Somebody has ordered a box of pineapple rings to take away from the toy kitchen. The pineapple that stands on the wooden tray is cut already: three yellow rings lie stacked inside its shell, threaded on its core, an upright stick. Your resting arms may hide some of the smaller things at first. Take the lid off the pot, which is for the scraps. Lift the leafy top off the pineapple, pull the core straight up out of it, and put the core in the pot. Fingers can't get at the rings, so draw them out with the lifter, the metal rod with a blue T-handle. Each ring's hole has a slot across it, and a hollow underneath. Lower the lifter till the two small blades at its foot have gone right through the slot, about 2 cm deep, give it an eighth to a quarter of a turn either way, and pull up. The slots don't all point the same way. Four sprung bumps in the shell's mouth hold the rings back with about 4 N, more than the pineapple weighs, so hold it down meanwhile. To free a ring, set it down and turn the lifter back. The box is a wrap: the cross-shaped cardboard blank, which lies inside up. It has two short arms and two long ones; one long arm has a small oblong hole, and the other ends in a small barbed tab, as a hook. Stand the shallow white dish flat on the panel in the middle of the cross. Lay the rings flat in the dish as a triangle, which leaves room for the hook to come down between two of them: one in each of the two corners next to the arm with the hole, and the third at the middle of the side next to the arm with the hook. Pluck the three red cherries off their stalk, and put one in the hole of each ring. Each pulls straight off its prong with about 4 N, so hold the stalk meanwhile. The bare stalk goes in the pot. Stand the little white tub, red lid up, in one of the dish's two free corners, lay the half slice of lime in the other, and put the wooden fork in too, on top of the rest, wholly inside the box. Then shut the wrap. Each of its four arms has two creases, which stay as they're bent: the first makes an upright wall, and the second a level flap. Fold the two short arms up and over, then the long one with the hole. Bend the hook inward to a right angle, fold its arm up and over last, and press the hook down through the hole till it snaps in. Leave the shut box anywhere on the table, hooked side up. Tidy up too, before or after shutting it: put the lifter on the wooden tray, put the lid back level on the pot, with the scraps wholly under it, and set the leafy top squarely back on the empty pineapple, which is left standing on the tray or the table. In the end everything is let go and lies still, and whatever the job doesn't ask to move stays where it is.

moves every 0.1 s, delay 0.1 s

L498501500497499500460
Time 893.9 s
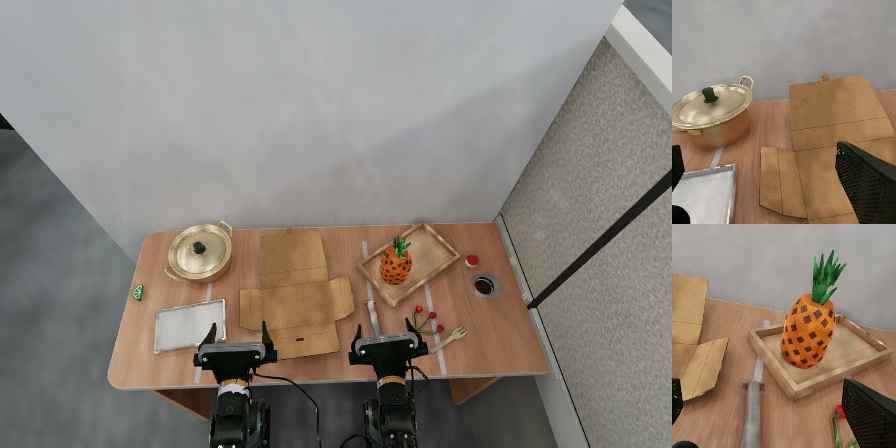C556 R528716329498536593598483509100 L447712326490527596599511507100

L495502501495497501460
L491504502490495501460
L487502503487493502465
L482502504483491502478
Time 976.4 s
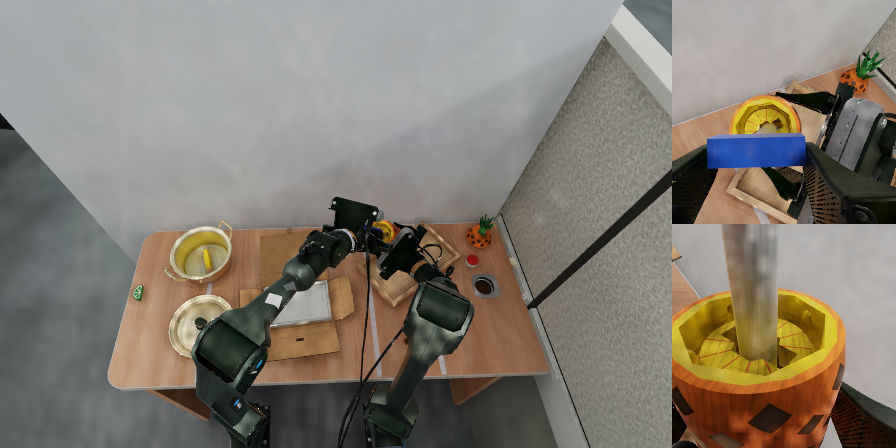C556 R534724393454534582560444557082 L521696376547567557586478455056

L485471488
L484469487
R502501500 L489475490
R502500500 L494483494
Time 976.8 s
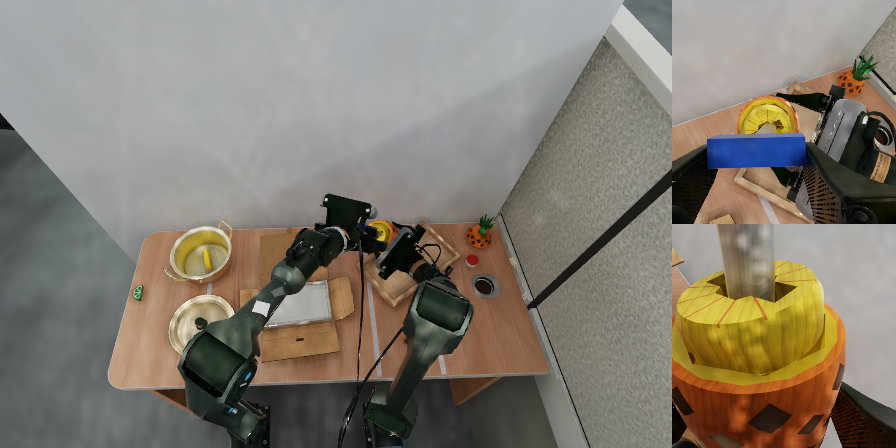C556 R533723393453533582560444557082 L517689373547568557587478455056

R502501500 L497490498
R502501500 L498492500
L498491500
L498491500
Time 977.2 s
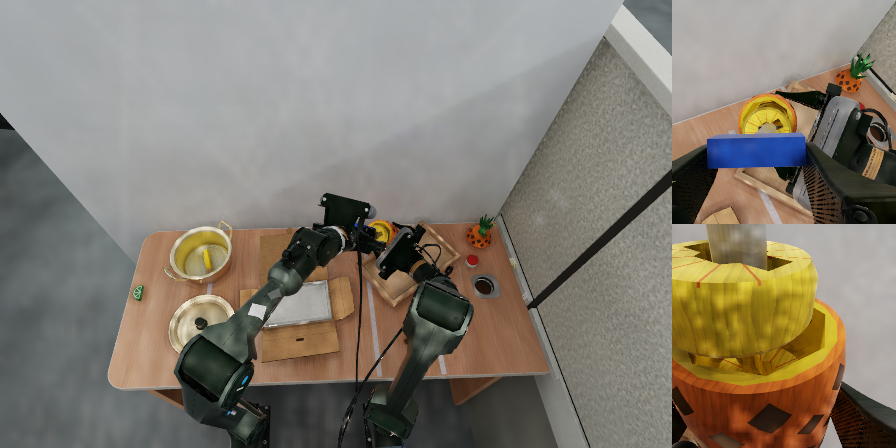C556 R533724393453533582560444557082 L516689372547568556587478455056

L498492500
L499494501
L500497500
hold
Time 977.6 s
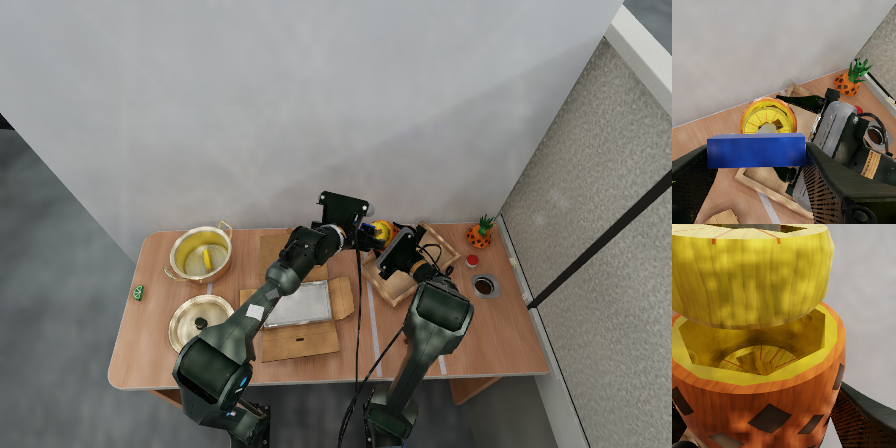C556 R533724393453534582560444557082 L516687372547567557586477455056

hold
hold
L489502495498501502490
L479504489497503505490
L469512485495505508490
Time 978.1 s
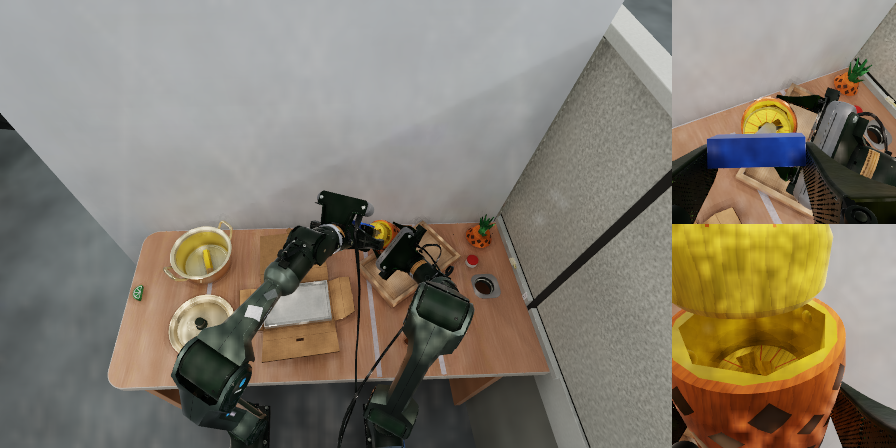C556 R533724393453534582560444557082 L513686371547568556586478454056

L465520482494507511490
L465525482493507511490
L465526482493508511490
L465526482493508511490
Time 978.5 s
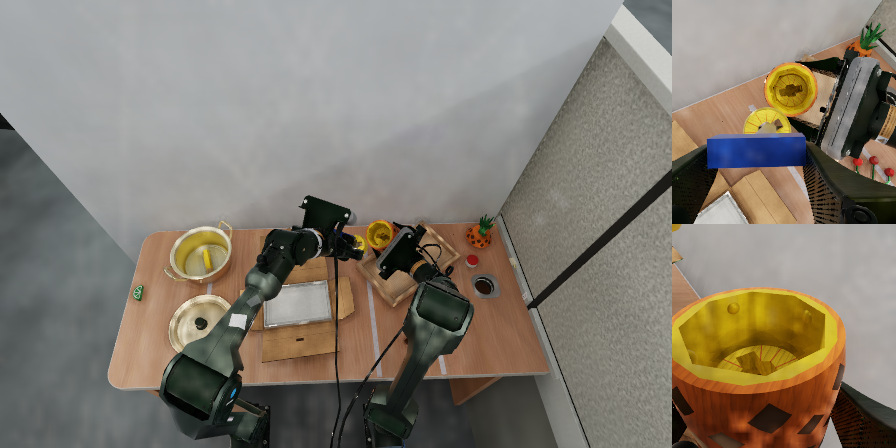C556 R533724393453534582560444557082 L502691366543576548585484449056

L466525482493508511490
L465525481493507511490
L464525480492507512490
L465525481492507511490
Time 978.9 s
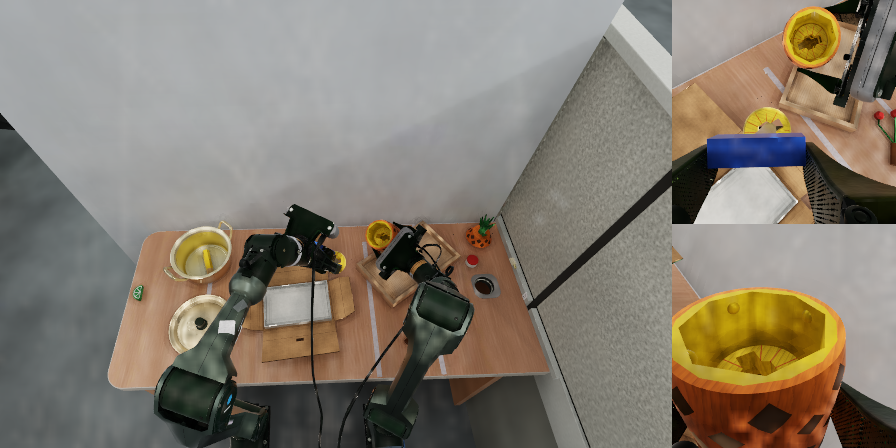C556 R533724393453534582560444557082 L491696361538583541582490444056

L465525480492508511490
L463526480492508512490
L464526480492508512490
L465525481492508511490
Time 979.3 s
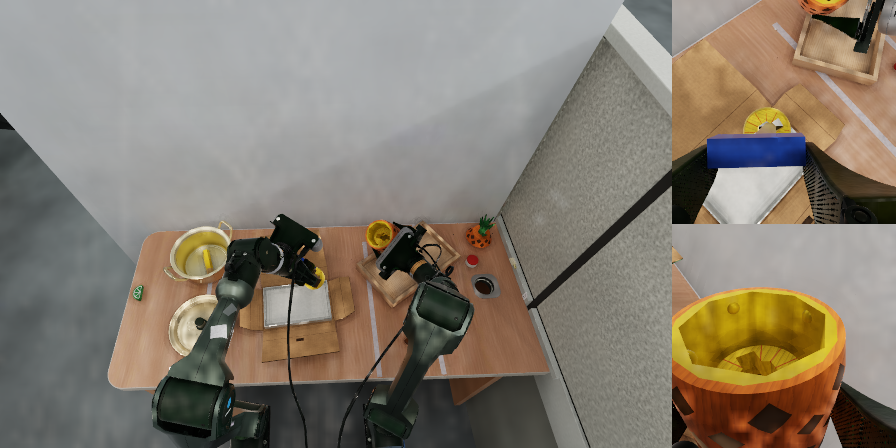C556 R533724393453534582560444557082 L478702355531590532578495438056

L468523482493507510490
L473520483493506509490
L478518485494505508490
L483515487494504506490
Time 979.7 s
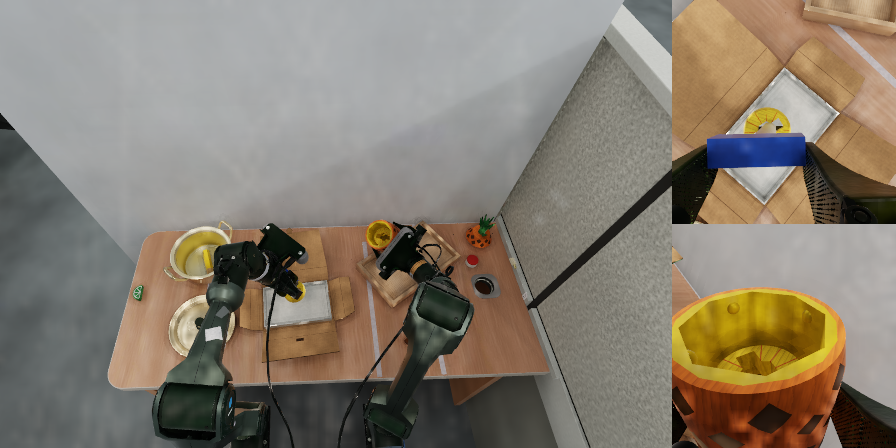C556 R533724393453534582560444557082 L469707350524594526574499433056

L485514489495503505490
L487512489495503504490
L489512490495503504490
L490511490495503504490
